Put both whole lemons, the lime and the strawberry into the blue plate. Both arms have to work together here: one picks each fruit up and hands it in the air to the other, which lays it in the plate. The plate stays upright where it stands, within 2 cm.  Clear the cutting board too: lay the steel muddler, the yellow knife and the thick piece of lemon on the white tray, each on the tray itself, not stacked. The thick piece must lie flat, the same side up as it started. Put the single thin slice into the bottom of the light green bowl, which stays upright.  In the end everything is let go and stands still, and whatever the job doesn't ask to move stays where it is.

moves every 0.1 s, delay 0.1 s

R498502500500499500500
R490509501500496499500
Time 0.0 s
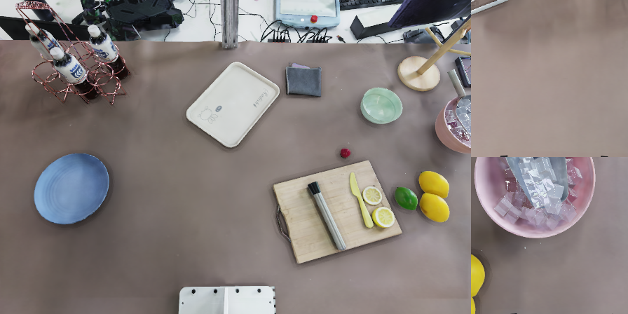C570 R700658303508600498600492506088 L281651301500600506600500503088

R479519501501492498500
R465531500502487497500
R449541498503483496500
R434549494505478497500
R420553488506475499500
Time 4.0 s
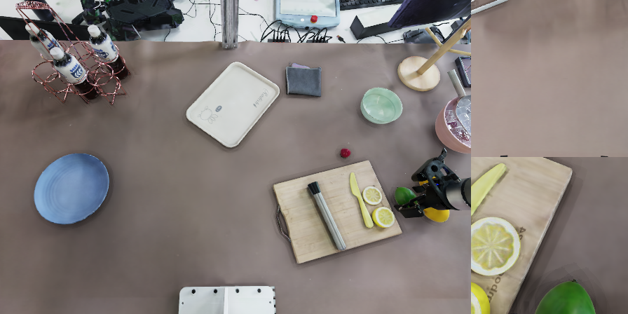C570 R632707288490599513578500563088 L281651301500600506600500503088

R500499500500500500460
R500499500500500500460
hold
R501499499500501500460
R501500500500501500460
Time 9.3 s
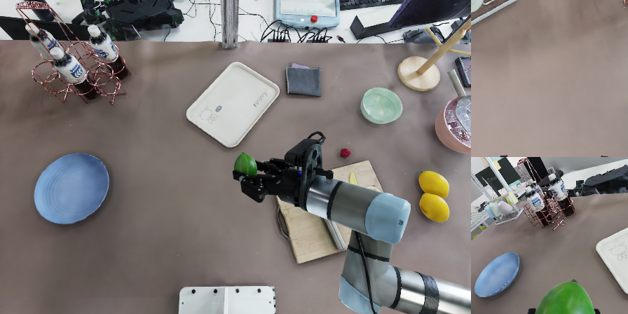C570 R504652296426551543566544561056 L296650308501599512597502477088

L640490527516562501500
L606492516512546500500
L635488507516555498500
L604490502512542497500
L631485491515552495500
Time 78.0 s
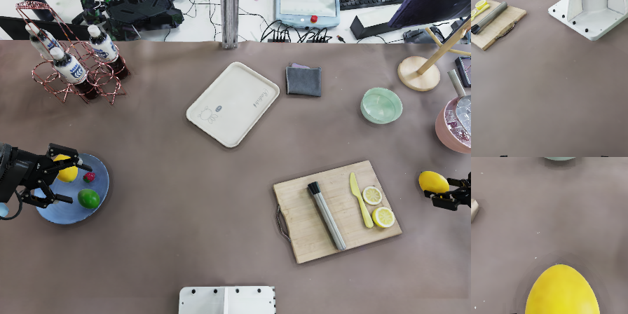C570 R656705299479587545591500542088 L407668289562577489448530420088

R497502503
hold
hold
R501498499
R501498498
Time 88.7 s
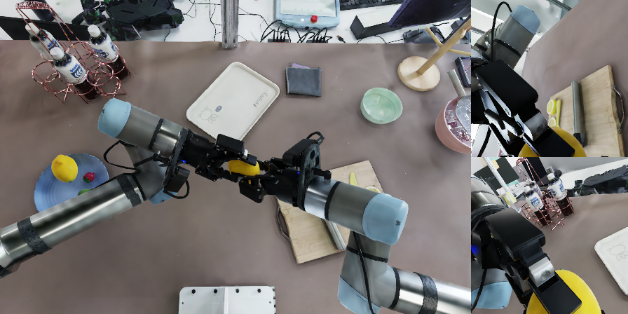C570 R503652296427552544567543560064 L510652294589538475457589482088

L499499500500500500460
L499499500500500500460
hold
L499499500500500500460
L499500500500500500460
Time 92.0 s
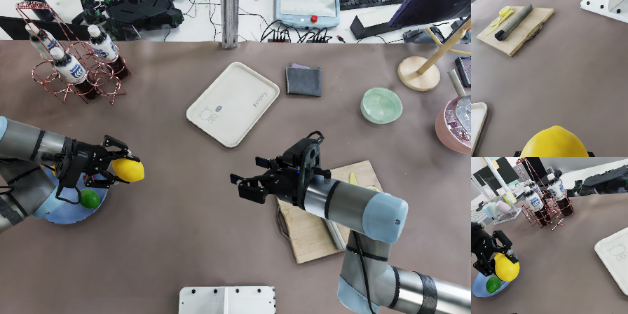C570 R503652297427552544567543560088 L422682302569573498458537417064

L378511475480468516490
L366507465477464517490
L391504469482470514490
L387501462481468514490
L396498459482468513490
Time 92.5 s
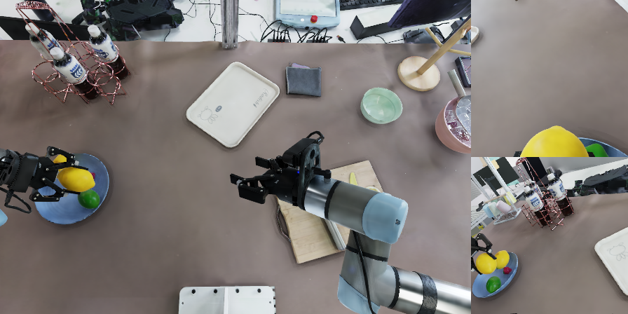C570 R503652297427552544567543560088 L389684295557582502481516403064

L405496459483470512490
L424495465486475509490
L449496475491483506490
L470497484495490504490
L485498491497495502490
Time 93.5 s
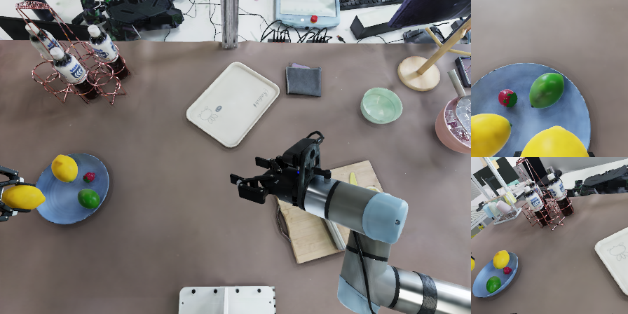C570 R503652297427552544567543560088 L364684284547588504508500400064

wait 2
L508522502
L525561504
L534580502
L531571501
L523551500
L514529499
L508515499
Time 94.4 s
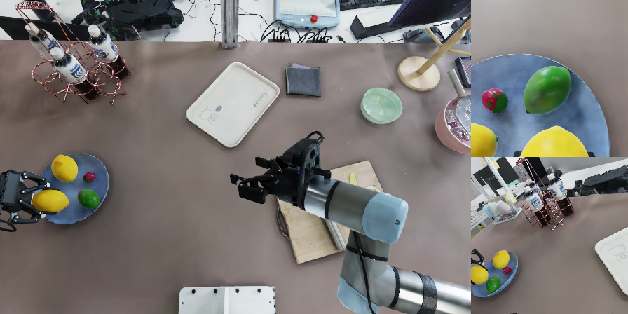C570 R503652297427552544567543560088 L372701285547588504508500400064

L504507500
L502504500
L501502500
hold
hold
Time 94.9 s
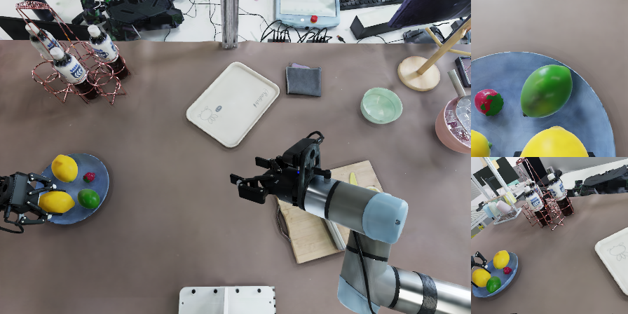C570 R503652297427552544567543560088 L373703285547588504508500400064

L500499500500500500514
L500499500500500500511
L500499500500500500511
L500499500500500500511
L498493500500500500511
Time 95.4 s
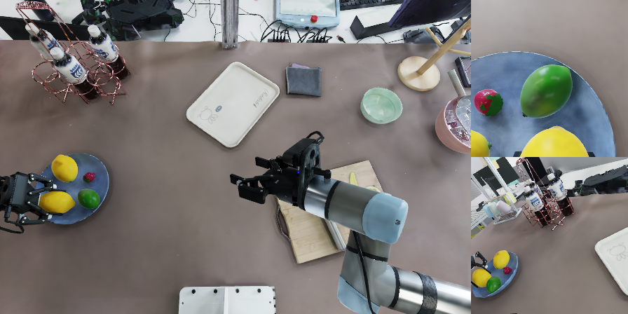C570 R503652297427552544567543560088 L373703285547588504508500400076

L496488500
L494483499
L493480499
L493478499
L492477499
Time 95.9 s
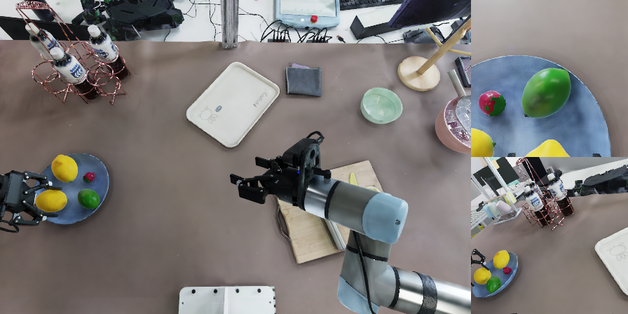C570 R503652297427552544567543560088 L372699285547588504508500400075

L493478499
L493478499
L493478499
L493477499
L492477499
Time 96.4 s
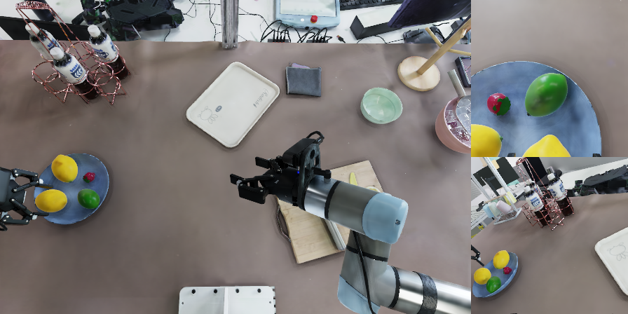C570 R503652297427552544567543560088 L369691284547588504508500400075

L492477499
L492476499
L493478499
L494484500
L496490500
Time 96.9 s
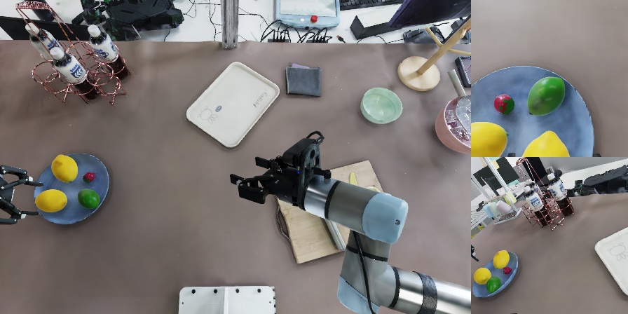C570 R503652297427552544567543560088 L367685284547588504508500400075

L498494500
L499497500
hold
hold
hold
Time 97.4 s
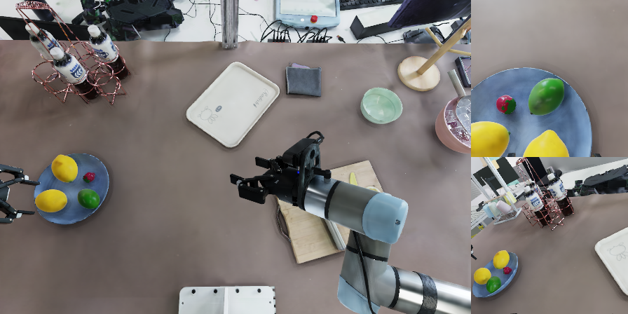C570 R503652297427552544567543560088 L367684284547588504508500400075

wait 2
R508510495498501498500
R530535483494505492500
R564568465489510483500
R604596445485515473500
R593583451488514476500
R620588440488515469500
R592562454492511476500
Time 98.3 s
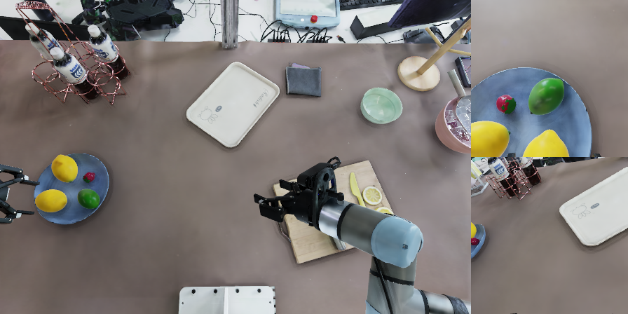C570 R529677283447573544583533545088 L367684284547588504508500400075

R615562447493512471500
R589543460495509478500
R606541456497509474500
R608532459498508474500
R596524465499506477500
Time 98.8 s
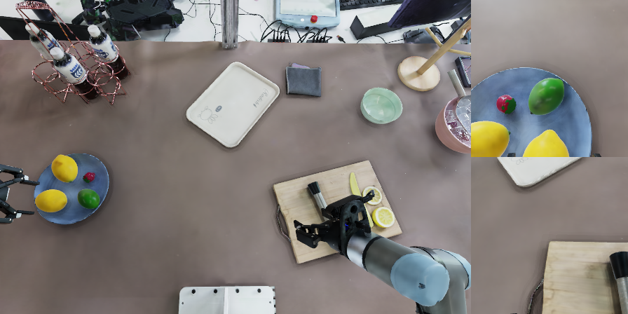C570 R556690270470585544592514536088 L367684284547588504508500400075

R571515475500504483500
R544508485500502489500
R524503492500501494500
R511501496
R505500498
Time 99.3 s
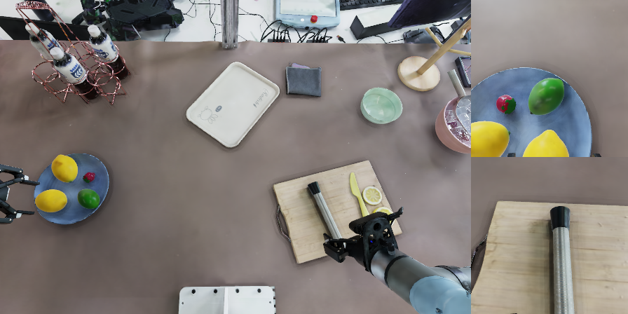C570 R573694264485588544595500532088 L367684284547588504508500400075

R502500499
hold
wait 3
R496511511
R488529533500499500500
R483537545
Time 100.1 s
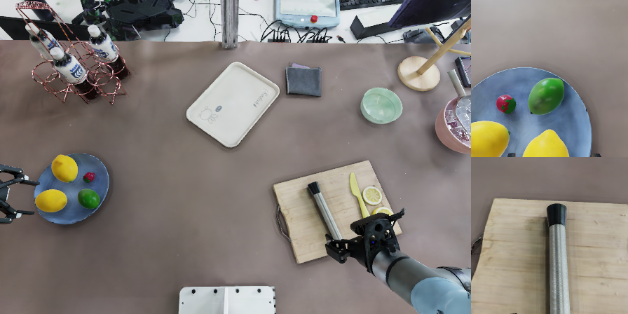C570 R573696265485589544595500532088 L367684284547588504508500400075

R484532541
R488522531
R492513519
R496506510
R498503504
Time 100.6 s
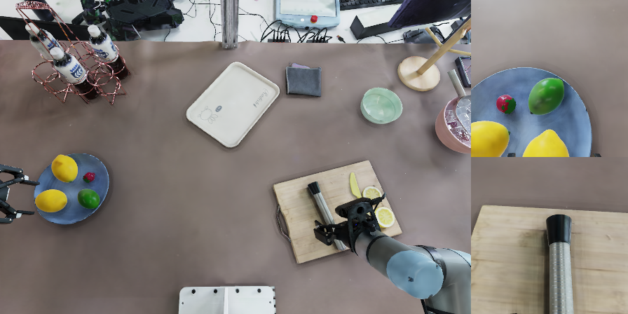C570 R570704275485589544594500533088 L367684284547588504508500400075

hold
R501499497
R501498496
R501498496
R501498496
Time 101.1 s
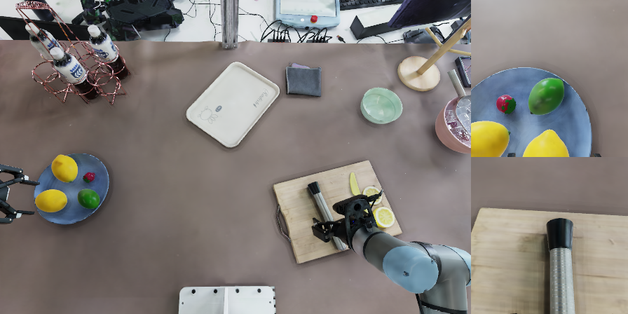C570 R569704276485588544594500533088 L367684284547588504508500400075

R502498497
R501499499
hold
hold
hold
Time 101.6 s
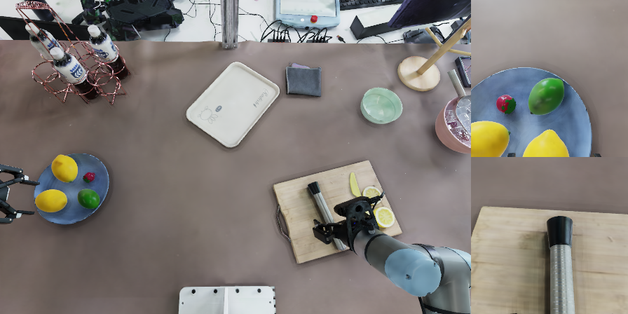C570 R570703275485589544594500533088 L367684284547588504508500400075

hold
R500501501500499500460
R500500501500499500460
R500500501500499501460
hold
R499500500500500501460
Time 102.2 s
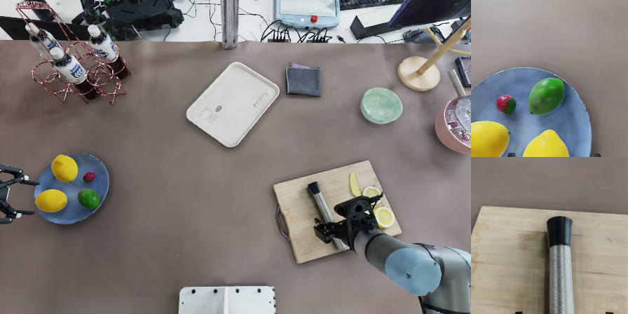C570 R570704275484588544594500534064 L367684284547588504508500400075

R500500500500500500460
R501500500500500500460
R501500500500500500460
R501500500500500500460
R501500499500500500470
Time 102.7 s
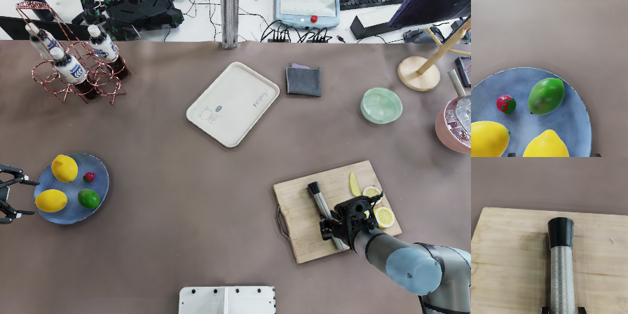C570 R569703276484588544594500534024 L367684284547588504508500400075

R501501499500500499477
R500501500500500499477
R495494507500501499477
R481475524500502499490
R466449546500504499490
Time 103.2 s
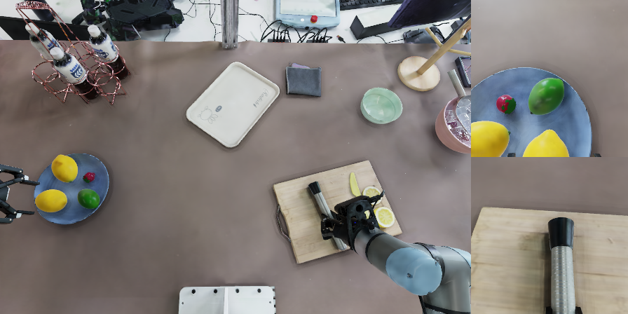C570 R569702277485589544594499533024 L367684284547588504508500400075

R455421565501505500490
R455406571501506500490
R466422557500505500490
R476434544500504500490
R485456527
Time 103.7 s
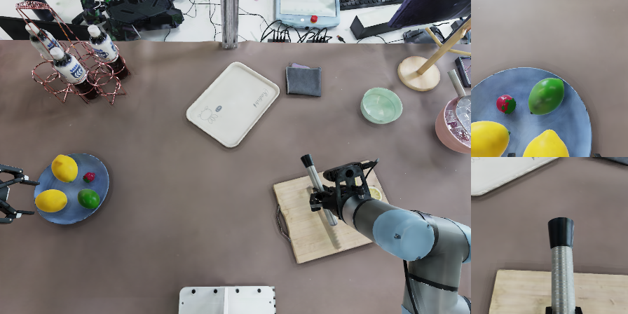C570 R558682294488589545596498528024 L367684284547588504508500400075

R491473516
R494484509
R496491504
R497495502
R497496501
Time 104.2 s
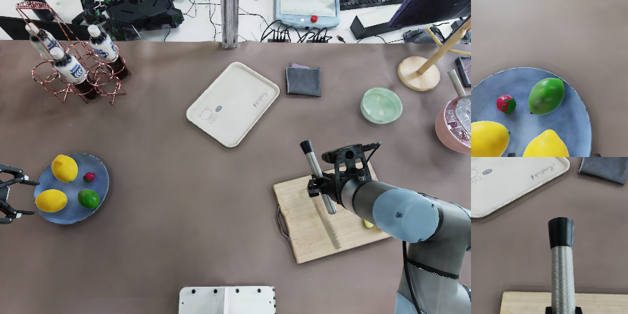C570 R557675298489589545596498527024 L367684284547588504508500400075

R498498501
R498499501
R499500500
hold
hold
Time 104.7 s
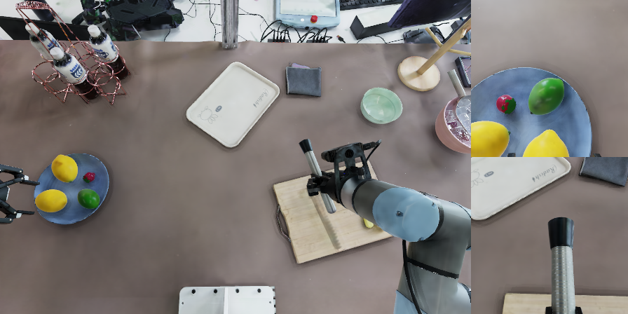C570 R556675298488589545596499527024 L367684284547588504508500400075

hold
R499503502
R494509509
R487519520500502500490
R478529535500503500490
R468538550500505500490
R458543565500506500490
R449545579500507500490
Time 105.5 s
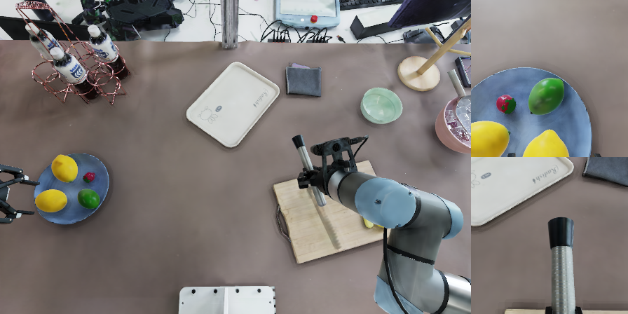C570 R550682307489588545597499525024 L367684284547588504508500400075

R442543591500508500490
R437537601500509500490
R434529608500509500490
R449518584500507500490
R449510586500507500490
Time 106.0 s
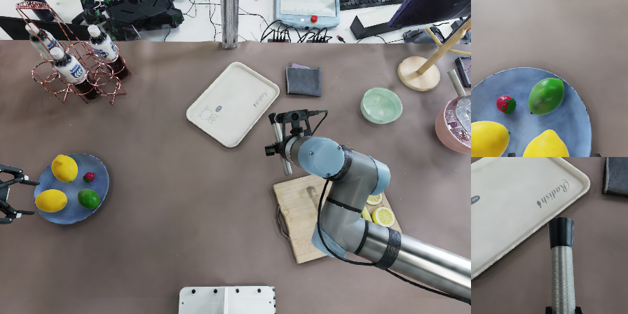C570 R532694335493588546599499517024 L367684284547588504508500400075

R449501587500507500490
R448494592500508501490
R448486593500508501490
R452480588500508501490
R458477578500507501490
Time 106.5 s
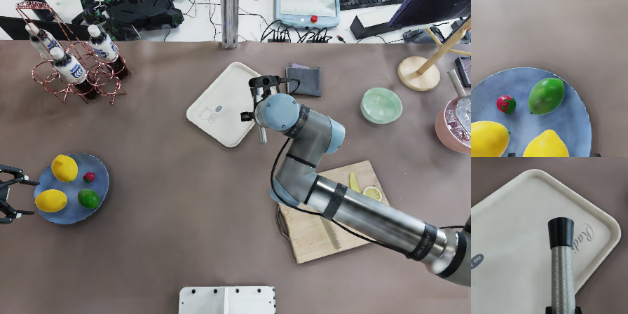C570 R516693364497588547600499508024 L367684284547588504508500400075

R466477564500506501490
R476481547500504500490
R485486530
R492491517
R496495509
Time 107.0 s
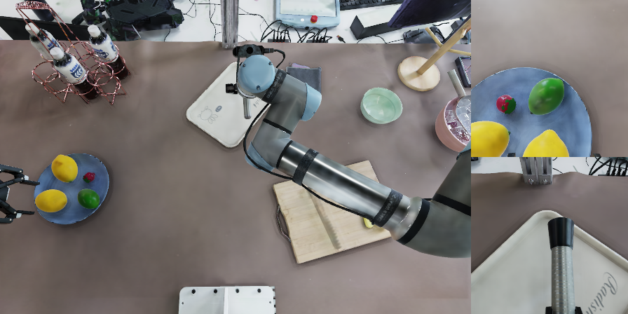C570 R509689377498588547600500504024 L367684284547588504508500400075

R498497505
R499498503
R500499502
hold
hold
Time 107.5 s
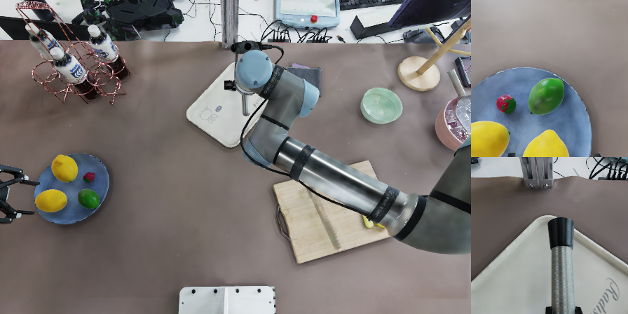C570 R509688378499588547600499504024 L367684284547588504508500400075

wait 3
R499506501
R497520506
R496537510
R496552513
R497559512
R498552509
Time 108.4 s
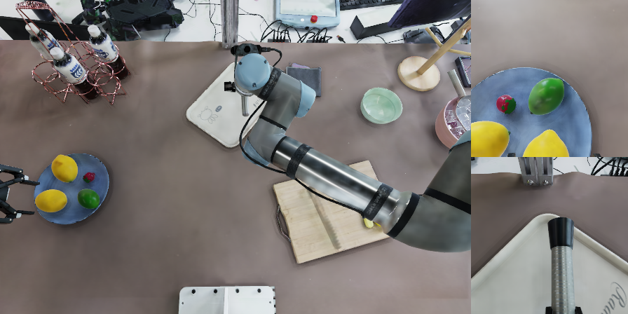C570 R508697381499588547600499504024 L367684284547588504508500400075

R499538505
R499524502
R499513500
R499507498
R498504498
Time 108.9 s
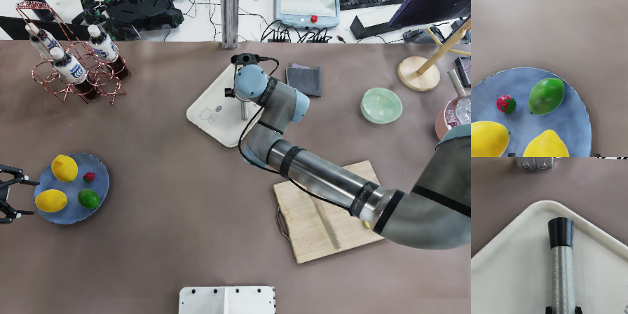C570 R509706383499588547600499504024 L367684284547588504508500400075

R498503498
R498502498
R499501498
hold
hold
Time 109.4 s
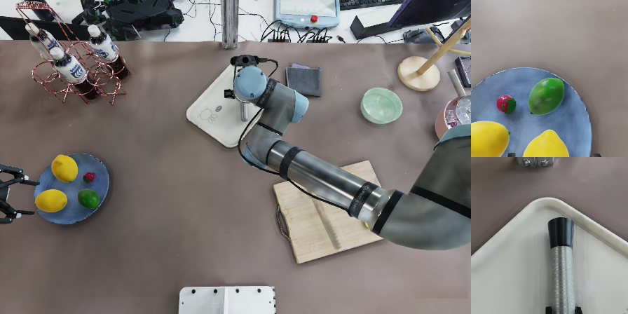C570 R508706382498588547600500504024 L367684284547588504508500400075

hold
hold
hold
R502501501
R502501501
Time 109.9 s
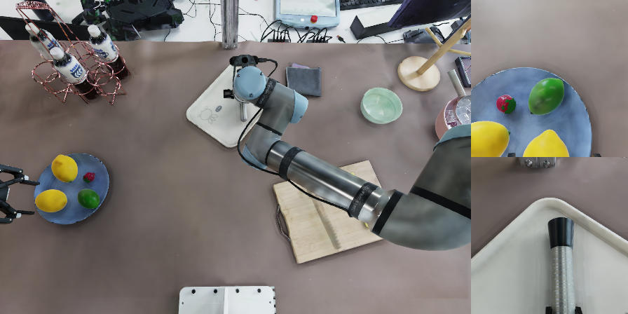C570 R508706382498588547600500504024 L367684284547588504508500400075

R502501501
hold
R501501501500500500540
R501500501500500500540
R500500501500500500540
R500499501500500500540
R500493500500500500540
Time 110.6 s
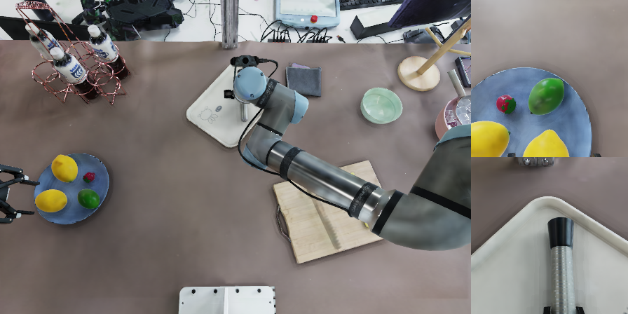C570 R508707382499589547600499504050 L367684284547588504508500400075

R499486499500500501531
R499481498500500501517
R500478497500500500510
R500477496500500500508
R500476496
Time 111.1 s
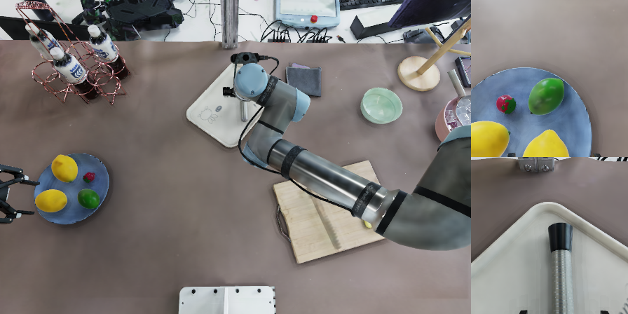C570 R508702382498588547600500504074 L367684284547588504508500400075

R500475496
R500478497
R500484498
R500489498
R500494499
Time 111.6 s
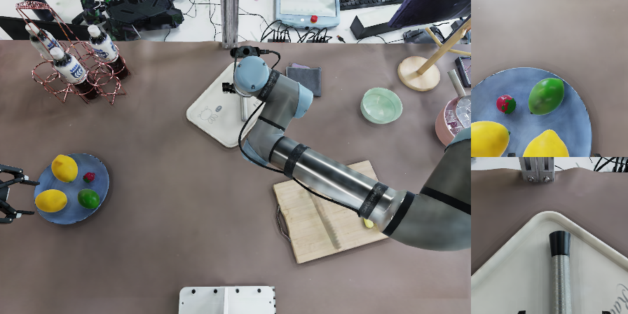C570 R508696381498588547600500504074 L367684284547588504508500400075

R500497499
hold
hold
hold
R505501499
R519504496499497500500
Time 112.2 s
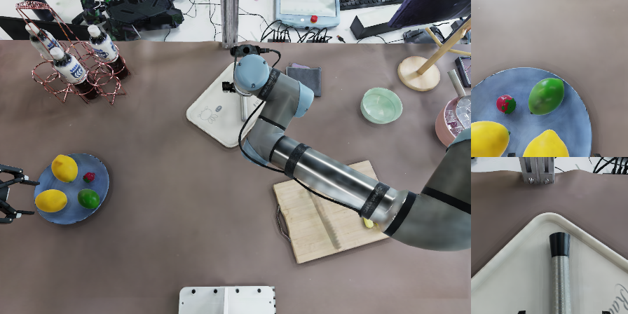C570 R508695381498588547600500504074 L367684284547588504508500400075

R540508490498492500500
R564511483497487499500
R588512473496482499500
R609508460496477499500
R624501447496473499500
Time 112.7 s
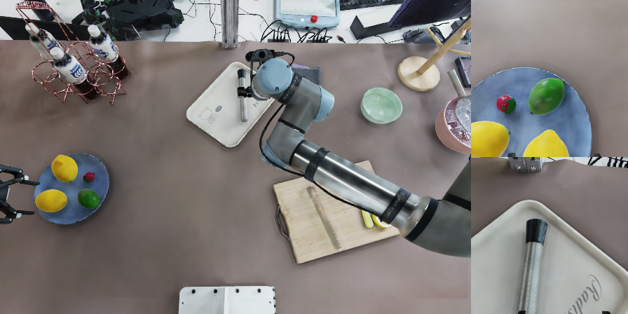C570 R525698376494590543599499516074 L367684284547588504508500400075

R599497455497478500500
R603488444497476500500
R605479433497474500500
R582480444498479500500
R586472433499477500500
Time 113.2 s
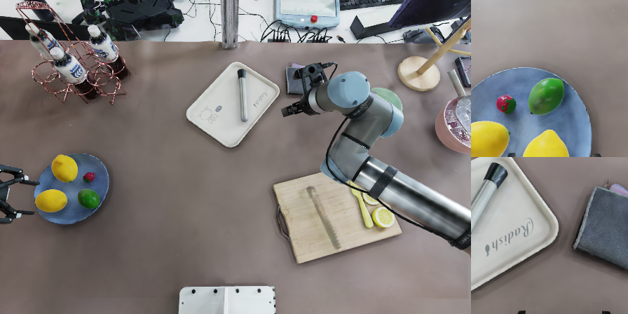C570 R558696359484591537591500540074 L367684284547588504508500400075

R584464426499476501500
R583456418500475501500
R577452417500475501500
R563454424501478501500
R546463441501483501500
